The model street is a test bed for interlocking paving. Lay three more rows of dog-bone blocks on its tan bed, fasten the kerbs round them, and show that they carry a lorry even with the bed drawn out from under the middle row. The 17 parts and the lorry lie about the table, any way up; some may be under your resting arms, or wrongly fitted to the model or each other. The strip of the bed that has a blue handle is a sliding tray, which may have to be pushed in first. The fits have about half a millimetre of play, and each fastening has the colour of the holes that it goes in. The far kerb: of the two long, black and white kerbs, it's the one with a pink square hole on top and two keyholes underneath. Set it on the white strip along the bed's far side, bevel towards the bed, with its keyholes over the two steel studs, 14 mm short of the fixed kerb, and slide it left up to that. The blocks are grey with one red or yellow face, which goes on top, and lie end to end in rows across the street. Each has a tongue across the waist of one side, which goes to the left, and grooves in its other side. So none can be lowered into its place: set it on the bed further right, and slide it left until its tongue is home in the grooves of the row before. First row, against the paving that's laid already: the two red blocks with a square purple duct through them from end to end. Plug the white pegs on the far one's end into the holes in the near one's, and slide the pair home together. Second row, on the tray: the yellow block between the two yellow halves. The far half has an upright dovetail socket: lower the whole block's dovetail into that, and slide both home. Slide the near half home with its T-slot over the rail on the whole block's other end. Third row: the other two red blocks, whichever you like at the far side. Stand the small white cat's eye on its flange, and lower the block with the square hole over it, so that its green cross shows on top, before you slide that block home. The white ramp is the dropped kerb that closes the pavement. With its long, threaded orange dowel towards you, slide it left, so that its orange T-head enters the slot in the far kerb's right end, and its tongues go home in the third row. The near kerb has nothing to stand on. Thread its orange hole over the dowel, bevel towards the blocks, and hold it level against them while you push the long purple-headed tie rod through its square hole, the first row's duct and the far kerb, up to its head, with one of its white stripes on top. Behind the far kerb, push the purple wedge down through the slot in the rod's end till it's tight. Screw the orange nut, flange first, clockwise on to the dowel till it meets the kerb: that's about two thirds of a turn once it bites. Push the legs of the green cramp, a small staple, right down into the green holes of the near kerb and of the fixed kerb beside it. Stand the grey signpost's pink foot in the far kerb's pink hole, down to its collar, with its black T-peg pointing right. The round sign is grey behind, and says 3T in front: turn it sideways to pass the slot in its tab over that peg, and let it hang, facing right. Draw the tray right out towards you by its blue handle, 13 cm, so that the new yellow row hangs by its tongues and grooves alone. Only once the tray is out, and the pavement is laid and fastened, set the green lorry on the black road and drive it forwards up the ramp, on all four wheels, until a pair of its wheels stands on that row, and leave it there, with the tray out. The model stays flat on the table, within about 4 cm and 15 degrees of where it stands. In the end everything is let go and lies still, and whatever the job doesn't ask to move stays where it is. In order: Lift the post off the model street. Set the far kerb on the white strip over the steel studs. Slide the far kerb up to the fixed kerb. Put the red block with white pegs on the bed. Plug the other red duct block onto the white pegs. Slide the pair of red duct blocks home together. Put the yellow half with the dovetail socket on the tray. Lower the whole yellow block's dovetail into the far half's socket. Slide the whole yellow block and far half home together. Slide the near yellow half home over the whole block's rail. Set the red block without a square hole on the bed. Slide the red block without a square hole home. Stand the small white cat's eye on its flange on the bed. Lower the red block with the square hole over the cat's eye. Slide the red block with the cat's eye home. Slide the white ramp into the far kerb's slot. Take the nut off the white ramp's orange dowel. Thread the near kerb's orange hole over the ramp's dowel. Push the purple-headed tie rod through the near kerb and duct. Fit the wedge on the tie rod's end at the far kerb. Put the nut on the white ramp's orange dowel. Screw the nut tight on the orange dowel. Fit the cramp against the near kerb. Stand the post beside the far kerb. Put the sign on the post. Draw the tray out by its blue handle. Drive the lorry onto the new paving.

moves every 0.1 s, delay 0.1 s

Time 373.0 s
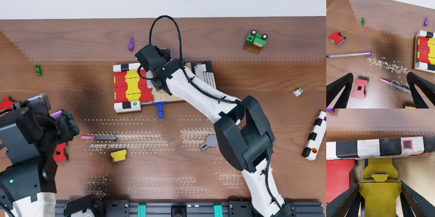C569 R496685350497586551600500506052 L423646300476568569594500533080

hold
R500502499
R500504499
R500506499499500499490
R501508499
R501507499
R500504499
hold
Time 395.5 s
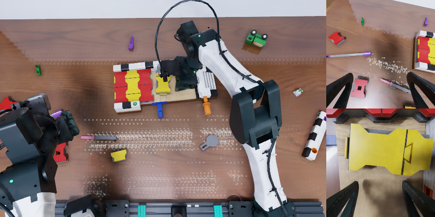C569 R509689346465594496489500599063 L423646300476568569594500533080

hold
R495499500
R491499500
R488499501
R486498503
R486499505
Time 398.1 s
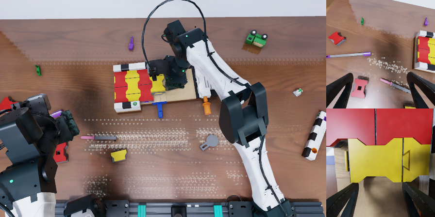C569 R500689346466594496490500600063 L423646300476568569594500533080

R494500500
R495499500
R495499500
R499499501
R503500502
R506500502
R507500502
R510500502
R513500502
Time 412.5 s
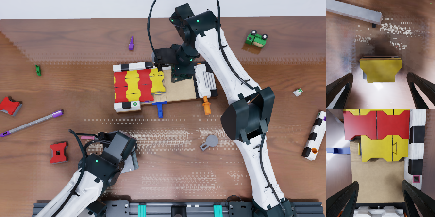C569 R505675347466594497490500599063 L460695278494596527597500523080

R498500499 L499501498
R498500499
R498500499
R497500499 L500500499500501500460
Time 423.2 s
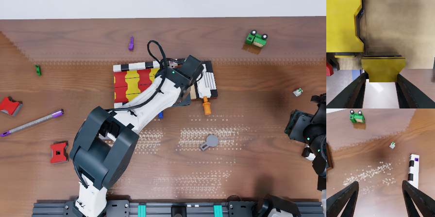C569 R593650299522571567595500469063 L505686328497596527599500510043

R502498499 L497501501
R503498498 L497501501
R503498498 L498501501
R502498498 L497501501
R502498499 L497501501
R502498499 L497501501
R503498498 L498501501
R503498498 L497501501
R502498498 L498500501
R502498499 L498500501
R502498499 L497502501
R502498498 L497503502
R503498498 L496504503
R503498498 L496504503
R502498498 L495503503
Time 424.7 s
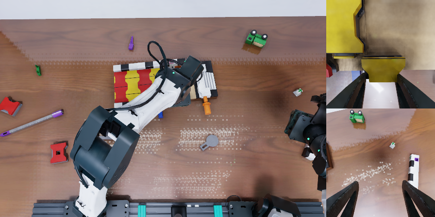C569 R593650299522571567595500469063 L505687329497596527599500510043

R502498499 L495502502
R502498499 L495501502
R503498498 L496501502
R503498498 L496502502
R503498498 L496501502
R502498499 L496501502
R502498499 L495501502
R502498499 L496501502
R502498498 L496501502
R502498498 L496501502
R503498498 L496501502
R503498498 L496501502
R502498499 L495501503500500500509
R502498499 L496501503
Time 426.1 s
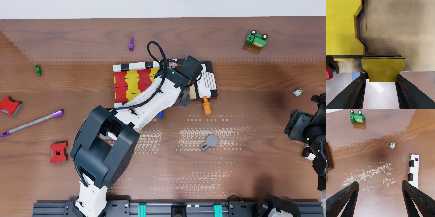C569 R593650299522571567595500469063 L505688329497596527599500510043

R502498498 L497501503
R503498498 L498501502
R502498498
R502498499
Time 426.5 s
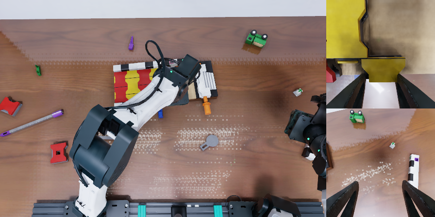C569 R593650299522571567595500469063 L504688330497596527600501510044

R502498499
R503498498
R503498498
R502498498
R502498499
R502498499
R502498498
R503498498
R503498498
R502498499
R502498499
R502498498 L499501500
R503498498 L497500500
R502498498 L495500500499500500500
R502498499 L493500500
R502498499 L491500499498499499500
R503498498 L489500499
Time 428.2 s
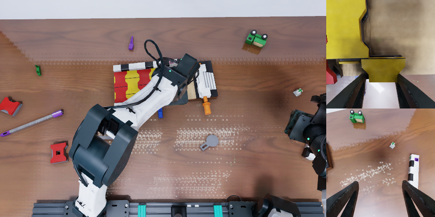C569 R593650299522571567595500469063 L503688330498596527600500509044

R503498498 L489500499
R502498498 L489500499
R502498499 L489500499
R502498499 L489500499
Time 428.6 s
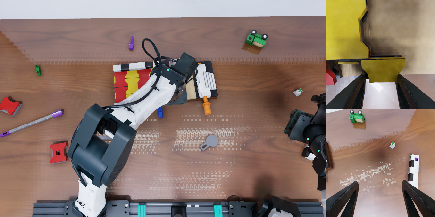C569 R593650299522571567595500469063 L503688330500597525600498509044

R502498498 L489500499
R503498498 L489500499
R503498498 L489500499
R502498498 L489500499
R502498499 L489500499
R502498499 L489500499
R502498498 L489500499
R503498498 L489500499
R503498498 L489500499
R502498498 L489500499
R502498499 L489500499
R502498499 L489500499
R503498498 L489500499
R503498498 L489500499
R502498498 L490500498500499503509
R502498499 L491499497
R502498499 L491499497
R502498498 L491499497
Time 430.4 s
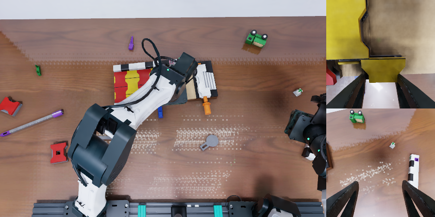C569 R593650299522571567595500469062 L503688330500597525600498509044

R502498498 L491499497
R502498499 L491499497
R502498499 L491499497
R503498498 L492499498
R503498498 L494499499
R502498498 L496499499
R502498499 L496499499
R502498499 L496499499
R502498498 L496499499
R503498498 L496499499
R503498498 L496499499
R502498498 L496499499
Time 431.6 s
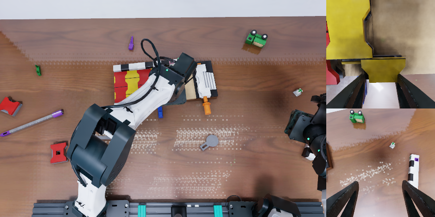C569 R593650299522571567595500469062 L502688330499597525600499509044

R502498499 L497499499
R502498499 L498499499
R503498498 L498499499
R503498498 L498499499
R502498498 L498499499
R502498499 L498499499
R502498499
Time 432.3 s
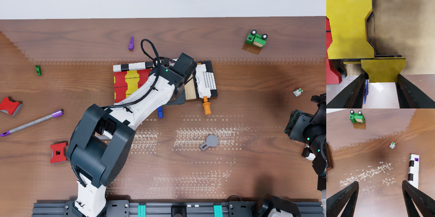C569 R593650299522571567595500469062 L502688330498597526600500510044

R502498498
R502498498
R503498498 L497499500
R503498498 L494499500
R502498499 L495499500
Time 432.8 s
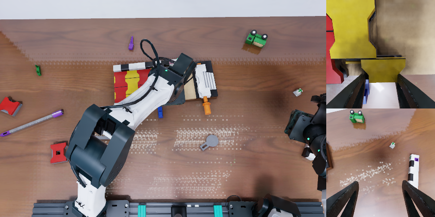C569 R593650299522571567595500469062 L501688330497597526599500510044

R502498499 L496499500
R502498498 L497499500499502500500
R502498498
R502498498
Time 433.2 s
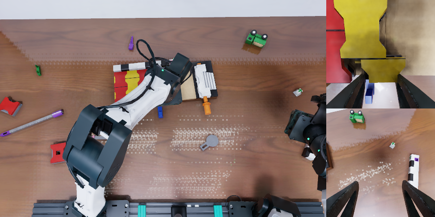C569 R593650299522571567595500469062 L498688330496597525599501511044

R503498498
R503498498 L502499500
R502498499 L502499500
R502498499 L502499500
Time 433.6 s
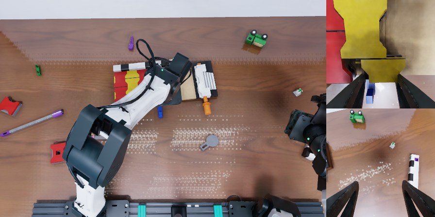C569 R593650299522571567595500469062 L498688330496597525599501510044

R502498498 L502499500
R503498498 L502499500
R503498498 L502499500
R502498498 L502499500
R502498499 L502499500
R502498499 L503499500
R502498498 L503499501
R502498498 L501499500
R503498498 L499499499
R503498498 L497499499
R502498499 L495499498
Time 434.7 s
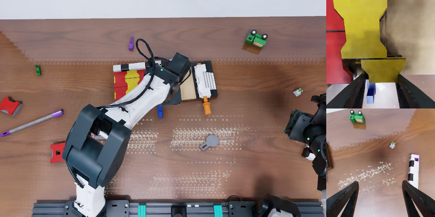C569 R593650299522571567595500469062 L498688330497597524600501510044

R502498499 L497499498
R502498498
R502498498 L503499499
R502498499 L503499499
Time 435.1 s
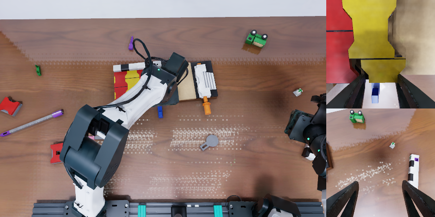C569 R593650299522571567595500469062 L496688330496597524599501510044

R503498498 L503500498
R503498498 L503500498
R502498498 L503500498
R502498499 L503499499
R502498499 L503500498
R502498498 L503500498
R502498498 L503500498
R503498498 L503499499
R503498498 L503499498
R502498498 L505499498500501499514
R502498499 L508499498500501499507
R502498499 L505499499
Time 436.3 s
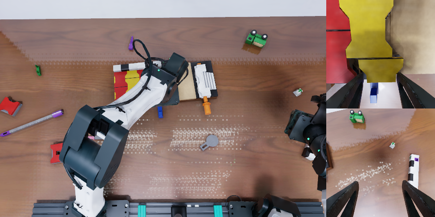C569 R593650299522571567595500469062 L497688329498597524600500509052

R502498498 L503499500
R502498498 L504498501
R503498498 L504498501
R503498498 L504498501
R502498498 L504498501
R502498499 L504498501
R502498499 L504498501
R502498498 L503498502
R502498498 L502498502
R503498498 L502498502
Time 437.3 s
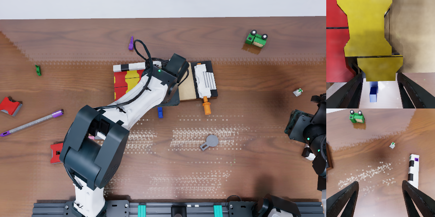C569 R593650299522571567595500469062 L497688329497597524600500509051

R503498498 L502498502
R502498498 L502498502
R502498499 L502498502
R502498499 L502498502
R502498498 L502498502
R502498498 L502499502
R503498498 L502499502
R503498498 L501486502
R502498498 L500472503
R502498499 L501461504
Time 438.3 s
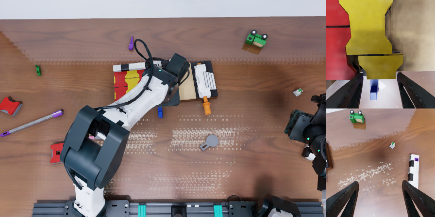C569 R593650299522571567595500469062 L497687328496597522600502509051

R502498499 L503454507503500497500
R502498498 L518460513499500495500
R502498498 L534467519494500494500
R502498498 L534484518494500493500
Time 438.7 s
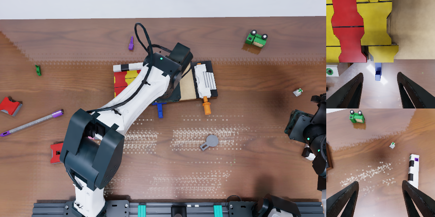C569 R593650299522571567595500469062 L497674328493598518599505510051

R503498498 L537507513488500493500
R503498498 L540513508483501494500
R502499499 L539510510487501493500
L530518507493501492500
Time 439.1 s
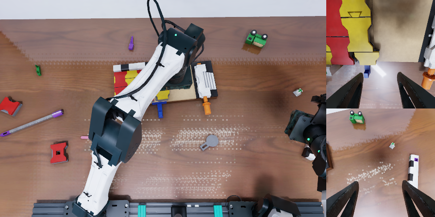C569 R593650299522571567595500468062 L506673334493600506599506510051

R502499499 L521522503496500493500
R502499499 L514516500497500494500
R502499499 L511521498497500496500
R502499499 L509524496496500497500
